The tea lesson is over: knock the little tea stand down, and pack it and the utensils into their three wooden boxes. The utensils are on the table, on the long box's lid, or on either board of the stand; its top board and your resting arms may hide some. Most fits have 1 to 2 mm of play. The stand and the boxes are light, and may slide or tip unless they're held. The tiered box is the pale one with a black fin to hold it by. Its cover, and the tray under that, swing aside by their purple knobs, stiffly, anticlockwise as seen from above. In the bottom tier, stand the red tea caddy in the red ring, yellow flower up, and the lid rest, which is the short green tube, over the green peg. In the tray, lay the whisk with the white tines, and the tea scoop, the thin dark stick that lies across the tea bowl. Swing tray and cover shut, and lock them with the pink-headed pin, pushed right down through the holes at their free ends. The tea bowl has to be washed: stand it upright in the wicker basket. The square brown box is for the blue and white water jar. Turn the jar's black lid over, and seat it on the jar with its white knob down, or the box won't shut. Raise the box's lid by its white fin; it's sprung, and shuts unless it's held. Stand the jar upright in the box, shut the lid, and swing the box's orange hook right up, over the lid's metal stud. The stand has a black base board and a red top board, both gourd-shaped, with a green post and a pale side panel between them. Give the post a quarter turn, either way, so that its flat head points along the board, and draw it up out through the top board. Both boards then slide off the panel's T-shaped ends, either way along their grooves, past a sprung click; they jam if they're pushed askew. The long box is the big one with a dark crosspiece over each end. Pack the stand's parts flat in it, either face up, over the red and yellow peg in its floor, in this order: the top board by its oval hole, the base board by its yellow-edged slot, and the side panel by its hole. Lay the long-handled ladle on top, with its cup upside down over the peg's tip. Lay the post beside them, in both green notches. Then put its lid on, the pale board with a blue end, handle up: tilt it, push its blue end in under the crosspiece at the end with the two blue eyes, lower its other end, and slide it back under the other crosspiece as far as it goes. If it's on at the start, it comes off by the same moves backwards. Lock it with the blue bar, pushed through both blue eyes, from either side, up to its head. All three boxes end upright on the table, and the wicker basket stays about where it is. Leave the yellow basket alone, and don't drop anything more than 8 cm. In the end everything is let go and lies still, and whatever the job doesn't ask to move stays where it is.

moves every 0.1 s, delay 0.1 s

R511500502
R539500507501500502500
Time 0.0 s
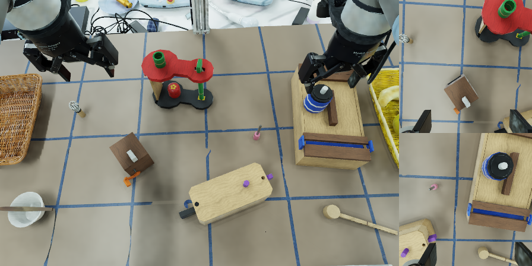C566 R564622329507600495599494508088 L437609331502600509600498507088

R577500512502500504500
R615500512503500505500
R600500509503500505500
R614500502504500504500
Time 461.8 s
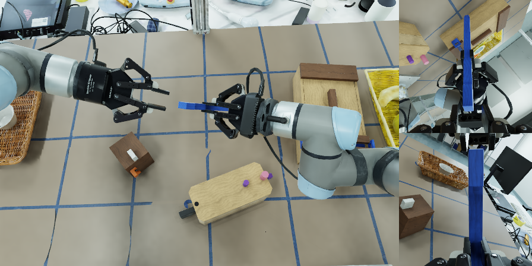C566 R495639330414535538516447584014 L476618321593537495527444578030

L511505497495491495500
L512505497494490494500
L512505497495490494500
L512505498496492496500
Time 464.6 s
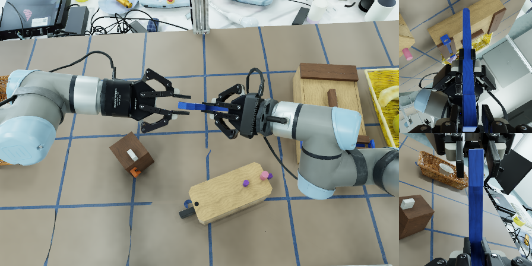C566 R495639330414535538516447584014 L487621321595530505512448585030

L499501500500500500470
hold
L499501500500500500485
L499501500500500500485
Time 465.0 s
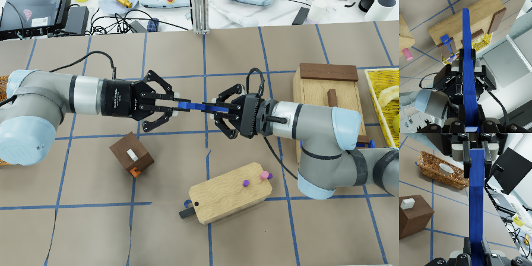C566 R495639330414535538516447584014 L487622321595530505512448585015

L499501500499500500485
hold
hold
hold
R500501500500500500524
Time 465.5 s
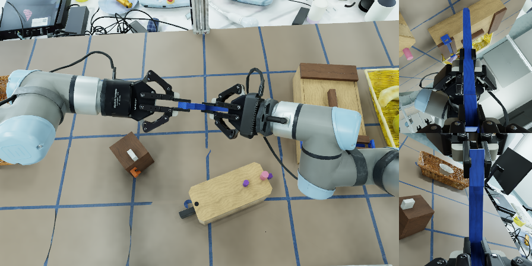C566 R495639330414535538516447584014 L487622320595530504512449585015

R500501500500500500524
R500501500500500500524
R500500500500500500524
R500500500500500500514
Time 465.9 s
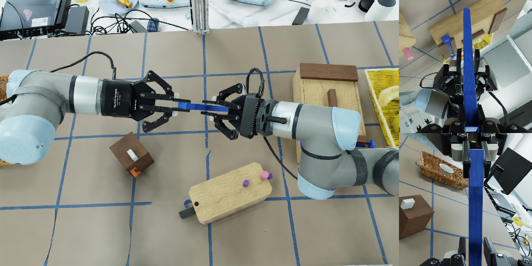C566 R495639330414535538516447584031 L487622320595530504512449585015

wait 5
R504497499
R514489497
R526478492
R537468486
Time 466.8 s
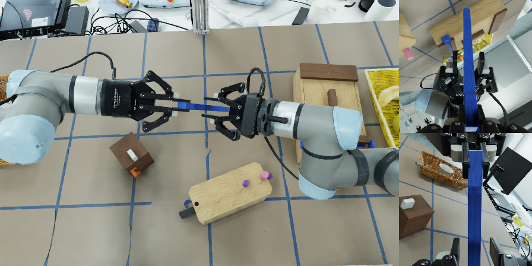C566 R496638330414535538516447584038 L487622321595530504512449585015

R543463481
R542463479
R534470481
R523479486
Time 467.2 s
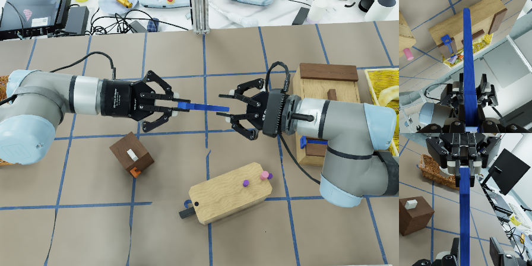C566 R505630327414535538515447584038 L487622321595530504512449585015

R513488491
R507494495
R503497497
R501499498
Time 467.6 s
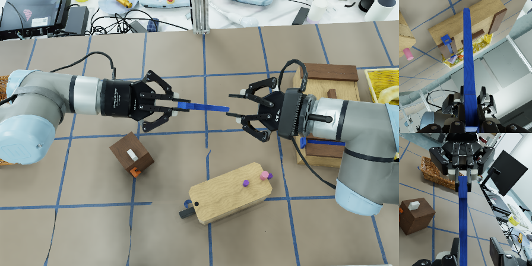C566 R510627324414535538515447584038 L487622321595530504512449585015

hold
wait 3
L500500500501500500490
L501502500503501501490
L502505501507503502490
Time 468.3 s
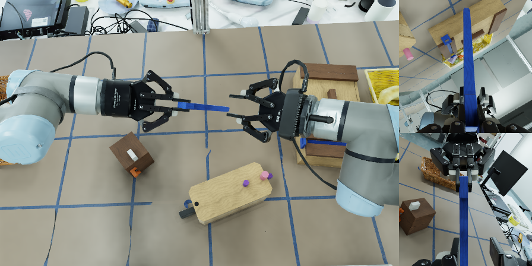C566 R510626324414535538516447584038 L487622321595530504512449585015

L503509501511505503490
L505514501515508504490
L506519502520510505490
L507522503524512505490
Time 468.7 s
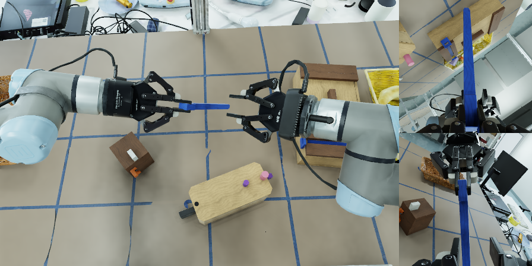C566 R510626324414535538516447584038 L488623321595531503516442580015

L509526503528514506490
L510529504532517506490
L511533505536519507490
L512536505539521507490
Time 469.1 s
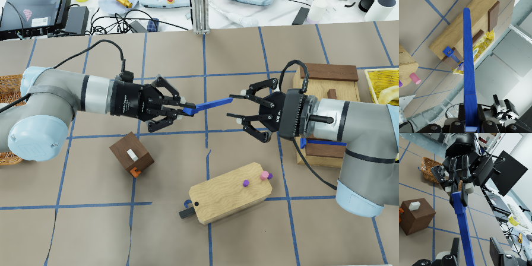C566 R510626324414535538516447584038 L490629321593536500528427563015

L513539506541523507490
L513541506543524507490
L514543506545526507490
L514544506546528507490
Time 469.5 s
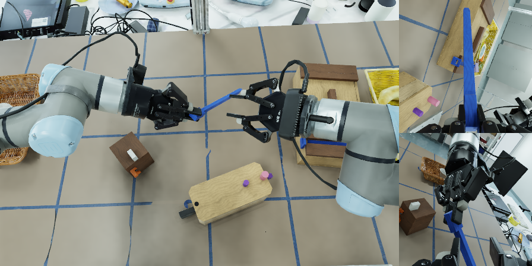C566 R510626324414535538516447584038 L493638323591542496541414529015

L515546507547529507490
L515547507547530507490
L516547507547531506490
L516548507547532506490
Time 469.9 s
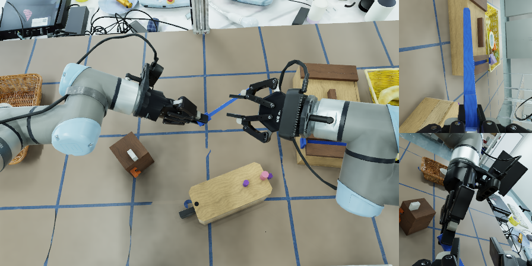C566 R510626324414535538516447584038 L496649324587550493548414483015

L516547507547533506490
L516547507546533505490
L515546507544533505490
L515545506543533505490
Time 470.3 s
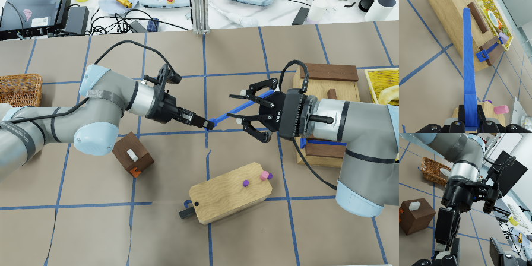C566 R510626324414535538516447584038 L500660326582557491541432440015

L514543506541532505490
L514541505538531504490
L513539505536529504490
L512536505533528503490
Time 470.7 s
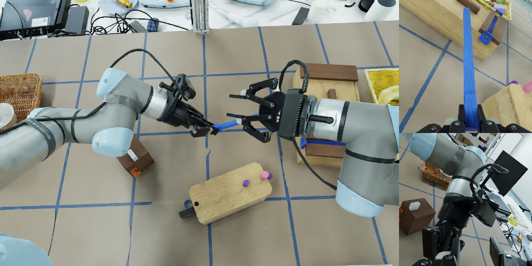C566 R510626324414535538516447584038 L503670328577563491523459412015

L511533504530526503490
L510530504526523503490
L509526503523520503490
L508522503519517502490
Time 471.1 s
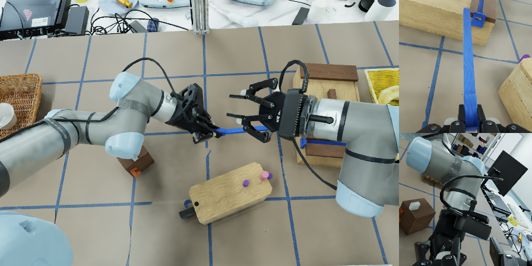C566 R510626324414535538516447584038 L506678329573568492503484401015

L506518502515513502490
L504513501511510501490
L503509501507506501490
L502505500504504501490
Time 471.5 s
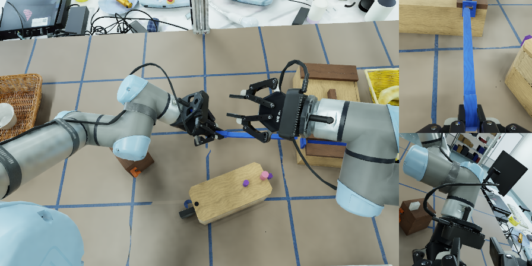C566 R510626324414535538516447584038 L508682329571570492492498400015

L501503500
L500502500
hold
hold
